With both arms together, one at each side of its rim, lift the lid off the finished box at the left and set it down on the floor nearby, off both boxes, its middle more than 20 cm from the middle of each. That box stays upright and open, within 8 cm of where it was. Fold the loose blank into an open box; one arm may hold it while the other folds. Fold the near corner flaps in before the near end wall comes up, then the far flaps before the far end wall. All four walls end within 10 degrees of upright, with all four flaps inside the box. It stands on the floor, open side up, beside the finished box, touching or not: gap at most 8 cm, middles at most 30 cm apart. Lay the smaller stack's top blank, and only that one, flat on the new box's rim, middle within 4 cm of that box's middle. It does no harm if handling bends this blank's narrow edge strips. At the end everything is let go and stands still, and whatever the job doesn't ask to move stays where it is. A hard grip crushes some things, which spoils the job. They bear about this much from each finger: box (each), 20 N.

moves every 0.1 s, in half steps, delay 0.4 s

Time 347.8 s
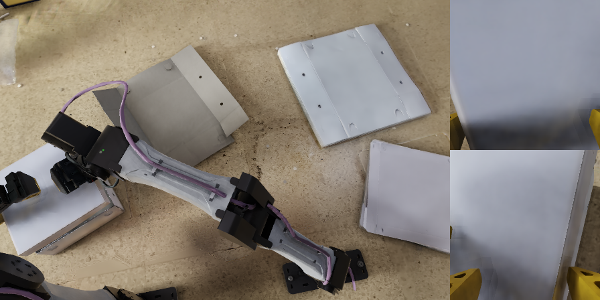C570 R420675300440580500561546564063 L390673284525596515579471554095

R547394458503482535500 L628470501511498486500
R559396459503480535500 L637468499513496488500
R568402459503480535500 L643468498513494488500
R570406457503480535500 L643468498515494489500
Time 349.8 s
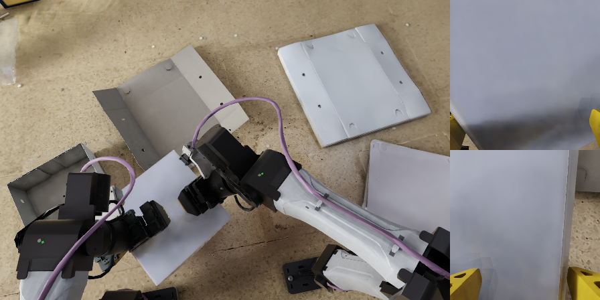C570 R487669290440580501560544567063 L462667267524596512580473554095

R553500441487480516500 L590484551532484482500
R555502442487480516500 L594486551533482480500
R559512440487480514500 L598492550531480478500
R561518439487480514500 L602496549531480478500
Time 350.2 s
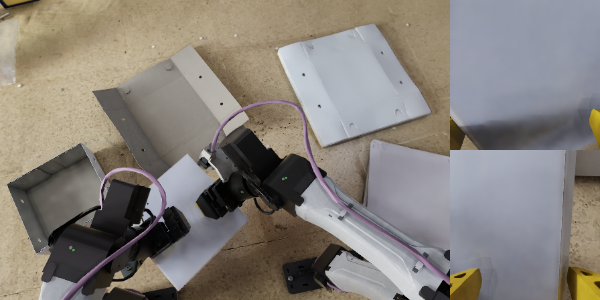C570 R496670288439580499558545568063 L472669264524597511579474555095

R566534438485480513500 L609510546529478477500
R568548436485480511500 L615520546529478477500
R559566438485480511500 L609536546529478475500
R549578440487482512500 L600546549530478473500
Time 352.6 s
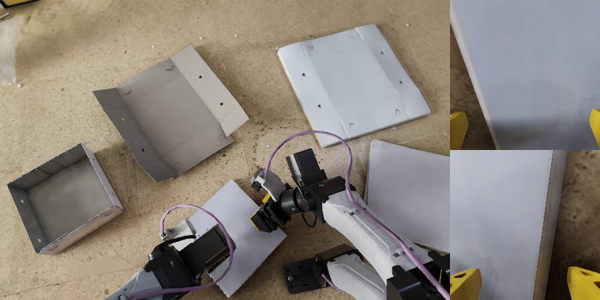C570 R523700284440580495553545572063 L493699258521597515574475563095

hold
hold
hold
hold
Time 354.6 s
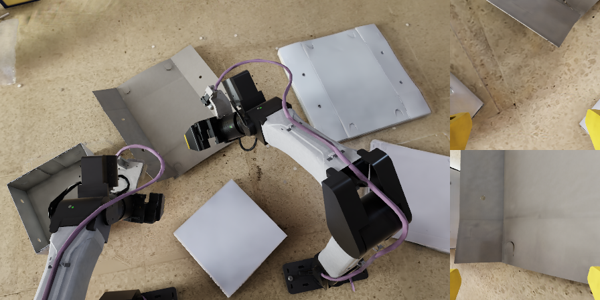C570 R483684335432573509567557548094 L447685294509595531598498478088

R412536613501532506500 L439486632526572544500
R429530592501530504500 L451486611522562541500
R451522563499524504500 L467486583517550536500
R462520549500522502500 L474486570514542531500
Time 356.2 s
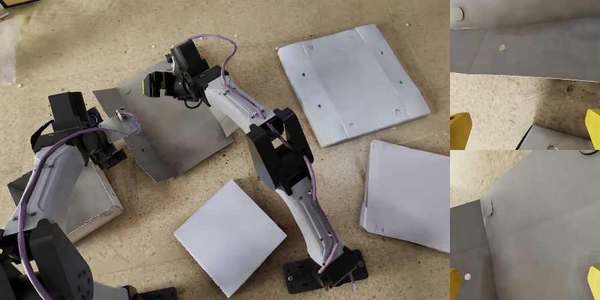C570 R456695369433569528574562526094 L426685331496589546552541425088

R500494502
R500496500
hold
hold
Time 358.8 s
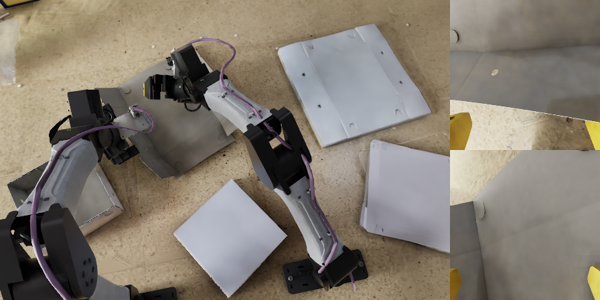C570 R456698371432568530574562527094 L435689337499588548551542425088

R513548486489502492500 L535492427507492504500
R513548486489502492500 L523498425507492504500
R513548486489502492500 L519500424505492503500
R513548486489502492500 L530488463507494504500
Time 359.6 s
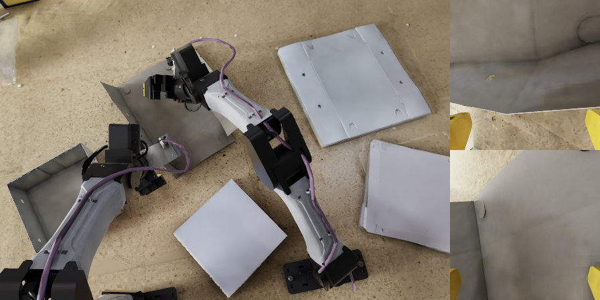C570 R456698371432568530574562527094 L452692315499590544551538423088

R513548486489502492500 L512480553500494502500
R513548486489502492500 L501484555499494504500
R513548486489502492500 L492484558499496504500
R513548486489502492500 L478488557
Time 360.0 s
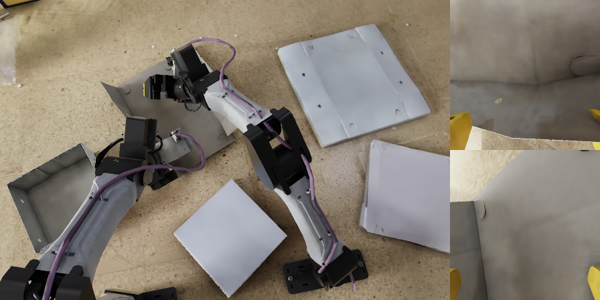C570 R456698371432568530574562527094 L460687322500588547551540424088

R513548486489502492500 L469494555
R513548486489502492500 L471498533
R513548486489502492500 L479502514
R513548486489502492500 L482504466
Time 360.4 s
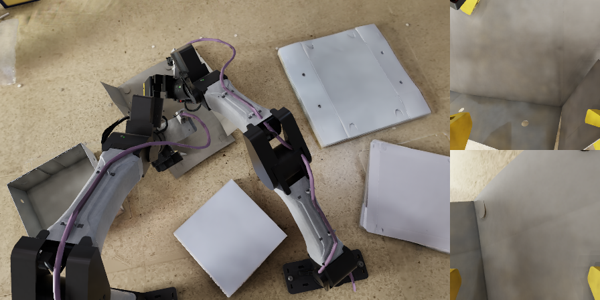C570 R456698371432568530574562527094 L461684332500588547552540425088

R513548486489502492500 L479504431
R513548486489502492500 L455506411
R513548486489502492500 L434494413
R513548484489502492500 L416490450510500502500
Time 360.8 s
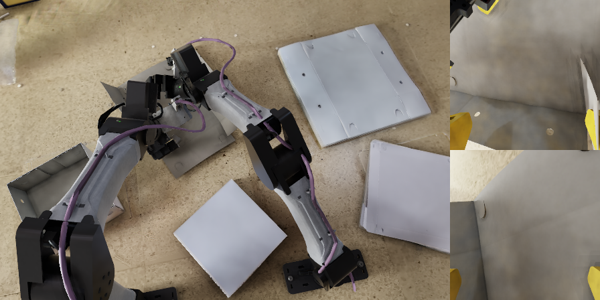C570 R456698371432568530574562527094 L458685337498589546553540425088

R513548484489502492500 L411498476508502502500
R513548486489502492500 L429510510505506503500
R513548486489502492500 L449516532505508503500
R513548486489502492500 L475522554504510503500
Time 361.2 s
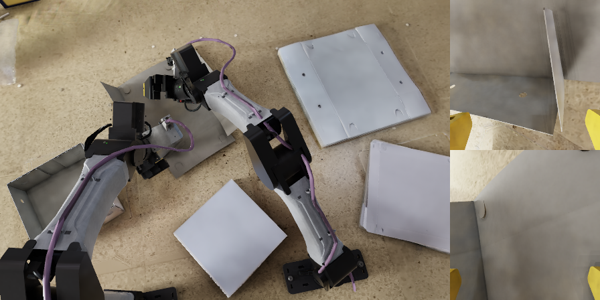C570 R456698371432568530574562527094 L448686323497590544554538425088

R513548486489502492500 L488514571506508501500
R513548486489502492500 L511492569525518489500
R513548486489502492500 L527478558542524476500
R513548486489502492500 L542470547554532466500
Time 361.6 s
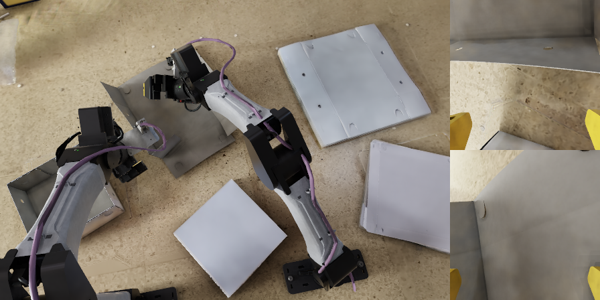C570 R456698371432568530574562527094 L438690325497590543554538425088

R513548486489502492500 L549470540559536461500
R513548484489502492500 L540462535548528473500
R513548486489502492500 L529454530538520485500
R513548486489502492500 L518456522528512493500
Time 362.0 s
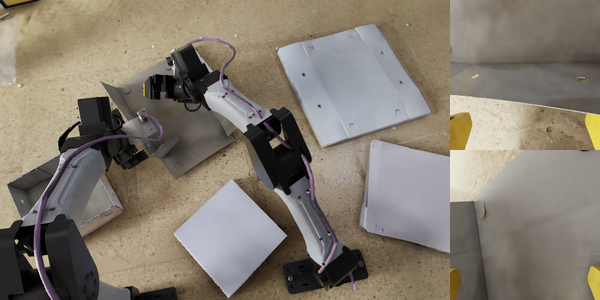C570 R456698371432568530574562527094 L440691334509585553553541425088

R513548486489502492500 L510468510519508498500
R513548484489502492500 L505476503515506499500
R513548486489502492500 L504480499510504500500
R508502491495500495500 L500484498508502502500
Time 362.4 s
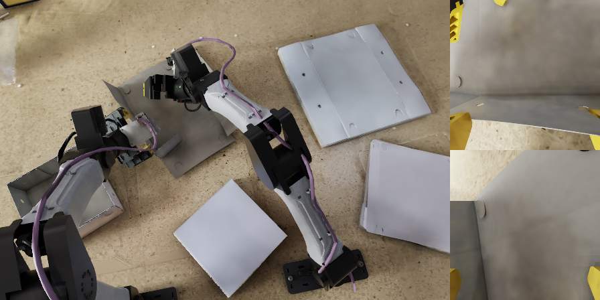C570 R456698371432568530574562527094 L444690338524574563551546427088

R502458498500500500500 L498488500
R538426504488504498500 L498496500
R574396509476506497500 L496504497
R609380516470508498500 L499506496
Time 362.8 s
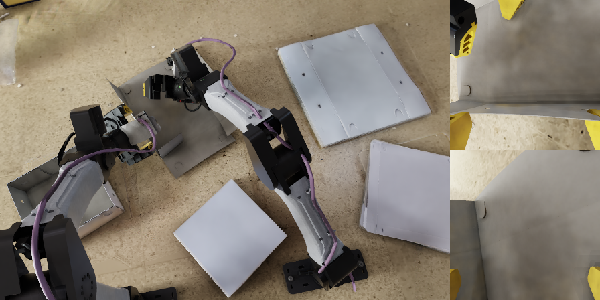C570 R456698371432568530574562527094 L445687338526570566550549428088

R642376524467510500500 L498504498
R660406516464510497500
R659432501462506496500
R629472485462502496500
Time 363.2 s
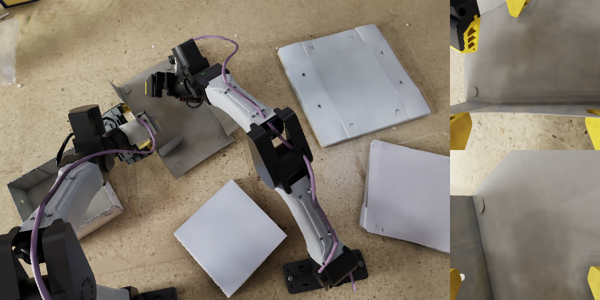C570 R462692371435572524576562520094 L445686338526570567549550429088

R600512477462498496500
R565548470462496496500
R541560467466494497500
R518536469476492499500
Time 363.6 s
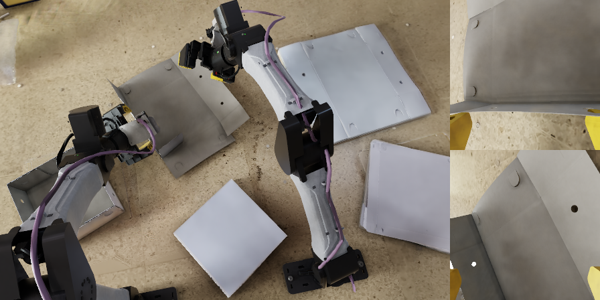C570 R488678380438575521577563503094 L445686338526570567549550429088

R507504477489494502500
R499484485497494504500
R498480487
R497468493503496505500
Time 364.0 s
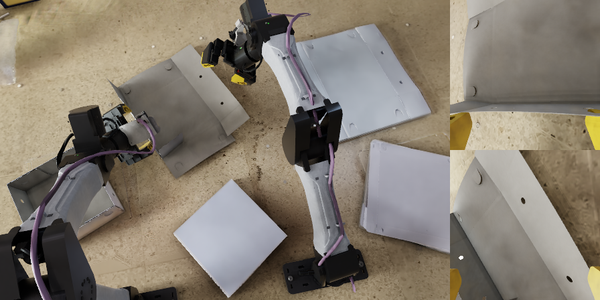C570 R497688378440580508579560492094 L445686338526570567549550429088

R499470496505496505500
R499478496
R501478496
R500470502505498503500
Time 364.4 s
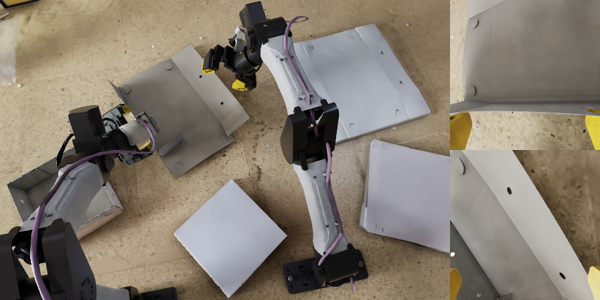C570 R497688377440580506579560491094 L445687338525570567549550429088

R500472502
R502480502
R502490500
hold
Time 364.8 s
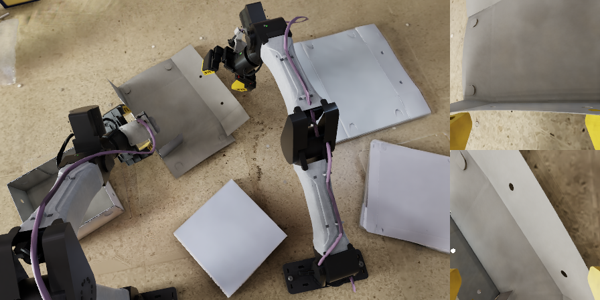C570 R497688376439579504579561492094 L445687338525570567549550429088

hold
hold
hold
hold
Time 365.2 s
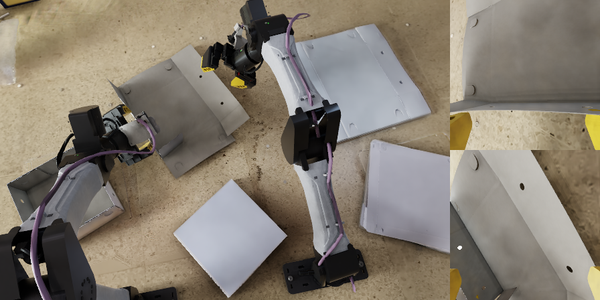C570 R497685376438579505578562494094 L445687338525570567549550429088

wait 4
R505528507504504499500
R508554512511506498500
R507562514511506498500
R503550527514506501500
R497526534516504501500
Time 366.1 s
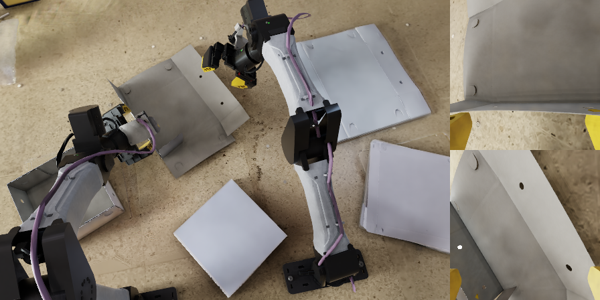C570 R497686376438579505578562494094 L445686338525570567549550429088

R499514524510504500500
R487516505506504499500
R475524491
R469508482
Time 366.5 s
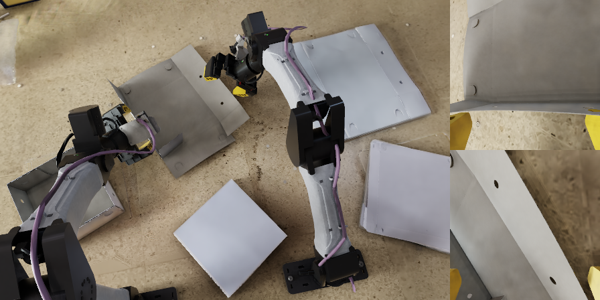C570 R498695375439579507578562494094 L445686338525570567549550429088

R463482482
R455458483
R455448481
R458456475
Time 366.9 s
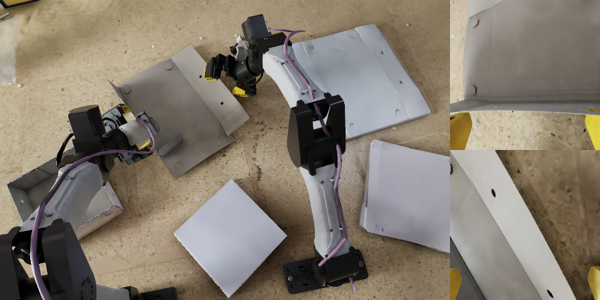C570 R497697375439579508578562492094 L445686338525570567549550429088

R457466471
R454480464
R451488462
R488504438
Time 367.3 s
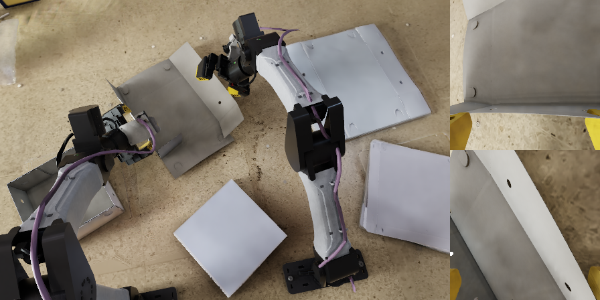C570 R491689373438578511578563495094 L445686338525570567549550429088

R526514420
R551516406
R547504420508504500500
R538500432512502502500
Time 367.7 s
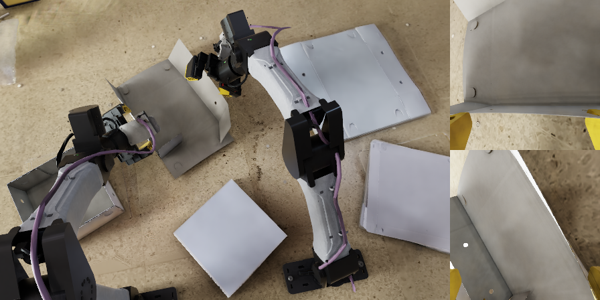C570 R485685367438578510578563495094 L445686338525570567549550429088

R536504434512502502500
R501502453510502502500
R466498475508502500500
R438494502506502499500
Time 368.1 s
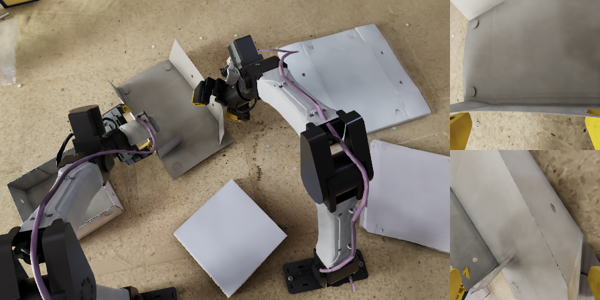C570 R493687347439579506579561492094 L445686338525570567549550429088

R425496505
R426498522
R432512533498506498500
R445534540495506495500
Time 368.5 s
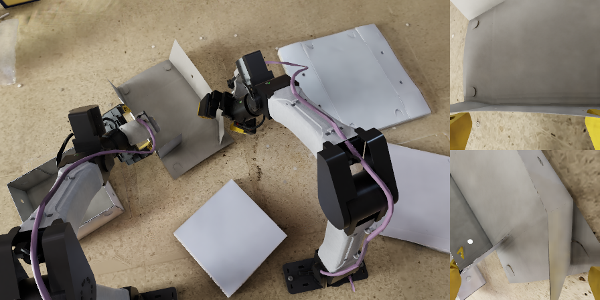C570 R493685341439578509578562494094 L445686338525570567549550429088

R451544541491506492500
R468544528491504492500
R481542513491504492500
R528544493492502490500
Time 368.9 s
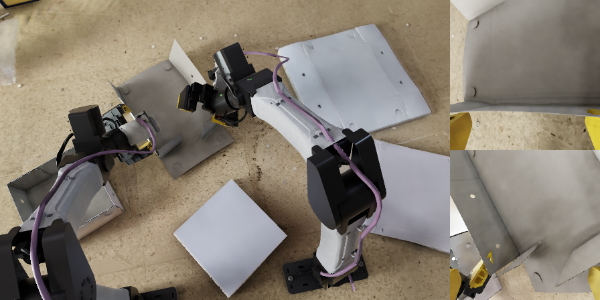C570 R481679345436576512576565498094 L445686338525570567549550429088

R561548490492502490500
R587550503494502491500
R604538523497502495500
R581522553
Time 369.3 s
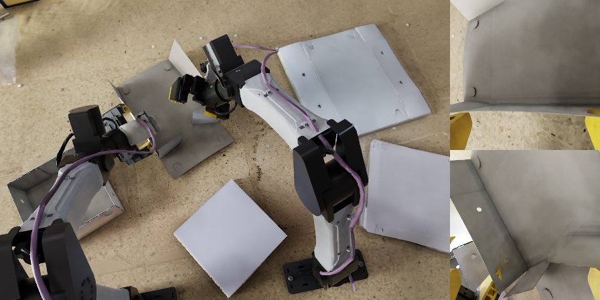C570 R478679349436576512576565496094 L445686338525570567549550429088

R558520565504494501500
R510524563502492500500
R476542558496492497500
R449558532491492496500
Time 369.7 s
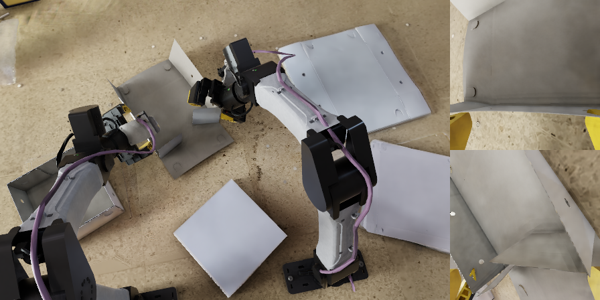C570 R494685353439579512578562491094 L445686338525570567549550429088

R437560518487494495500
R435544491489494496500
R439528478489498496500
R447518469489500496500
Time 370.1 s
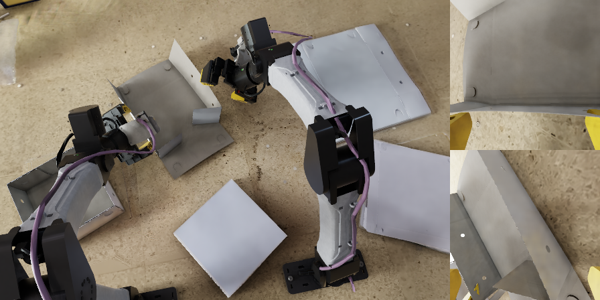C570 R495683366438577516577563495094 L445686338525570567549550429088

R453512472491502494500
R466512485495504495500
R481518492497504495500
R492518498497504495500
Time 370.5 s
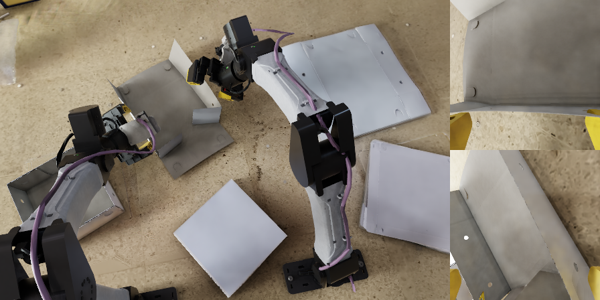C570 R486684364437577512577563496094 L445686338525570567549550429088

R496518501
R496518501 L517480455495490513500
R496518501 L535460409489480526500
R494516501 L575464382484472538500
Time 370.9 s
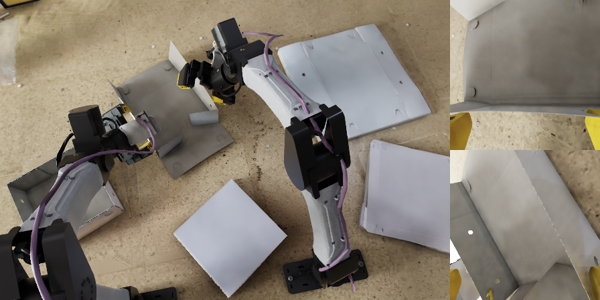C570 R482683362438577510577563495094 L445686338525570567549550429088

R494516499 L605480382482466541500
R494514499 L612532402475458544474
R496514501 L599576412470448547474
R498514502 L562598435471442551486
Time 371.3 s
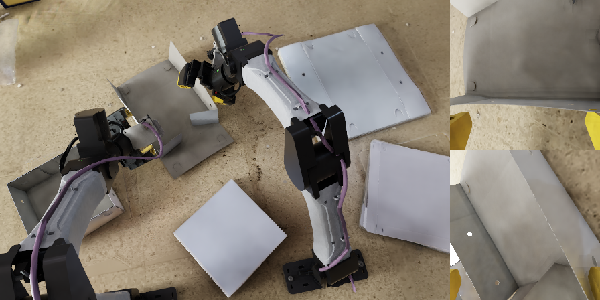C570 R482683362439578511578562494094 L452679330516572568547555431088

R500512502 L536592462482442551500
R500510502 L500568488493448544500
L476550495499456535500
L464534499503468525500
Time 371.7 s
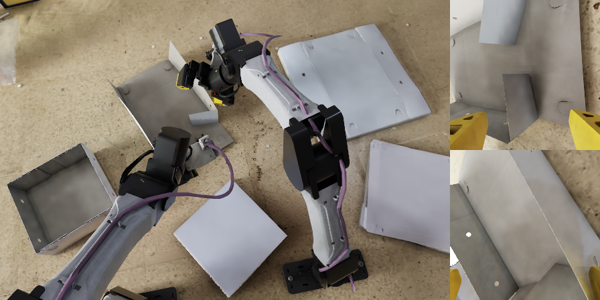C570 R482684362439579511579562494094 L479685316496581558541554427063

L467528502505480517500
L471526504504488513500
L474526505502494509500
L476528505502496509500
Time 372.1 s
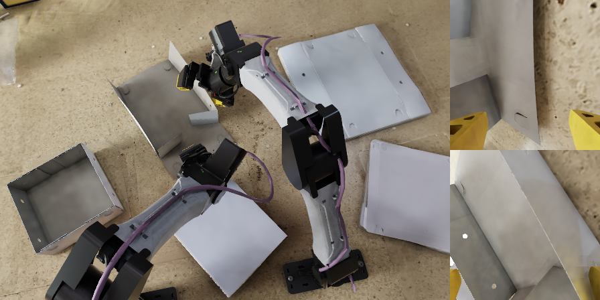C570 R482685362439579511579561493094 L482696315472582550546558432063

L473530505500496508500
L474528499498496510500
L475524493496498511500
L478518489496500511500
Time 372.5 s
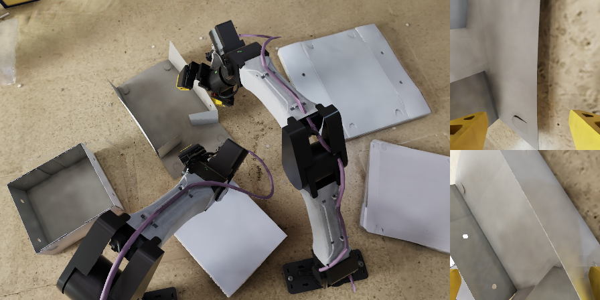C570 R482685362439579511579561494094 L482698317469580551547560435063

L478516489496500511500
L476516489496500511500
L476516487496498511500
L478516487496498509500
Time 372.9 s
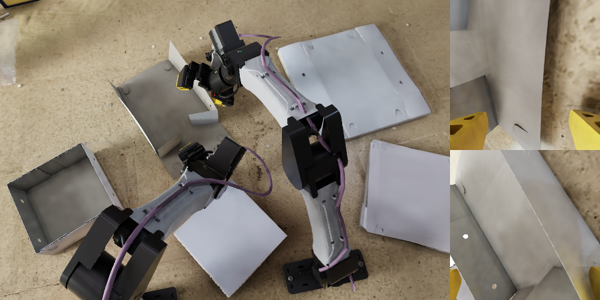C570 R482685362439579511579561494094 L481700318469580552548560436063

L485512491496498507500
L491506494
L493506495
L495506495
